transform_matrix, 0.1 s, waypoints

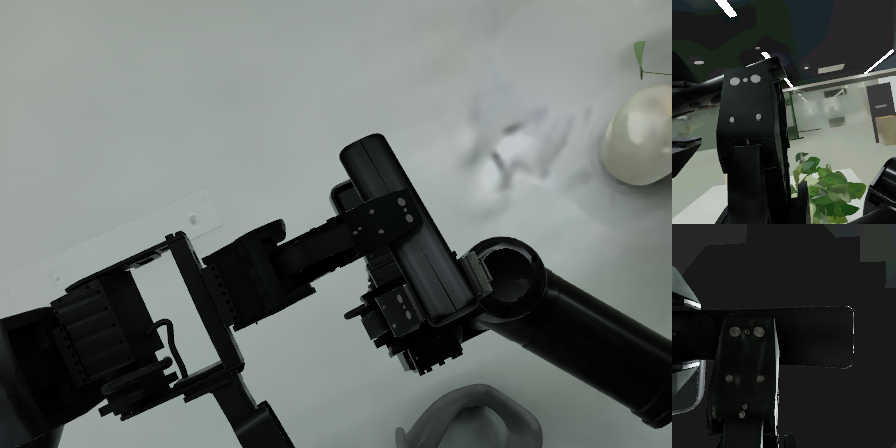R 268 -70 525, -6 0 100, -1 100 0, 37. L 331 -67 517, 0 -100 0, 18 0 -98, 35. Camera 212 37 1089, 22 -11 -97, -43 -90 0
right matrix: 0.998 -0.009 -0.062 0.268 0.009 1.000 -0.001 -0.070 0.062 0.001 0.998 0.525; gripper: 0.037
left matrix: -0.984 0.175 0.001 0.331 0.000 0.004 -1.000 -0.067 -0.175 -0.984 -0.004 0.517; gripper: 0.035

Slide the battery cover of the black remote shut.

right matrix: 0.998 -0.008 -0.066 0.269 0.008 1.000 0.000 -0.069 0.066 0.000 0.998 0.525; gripper: 0.000
left matrix: -0.984 0.181 0.002 0.331 -0.002 0.001 -1.000 -0.018 -0.181 -0.984 -0.001 0.521
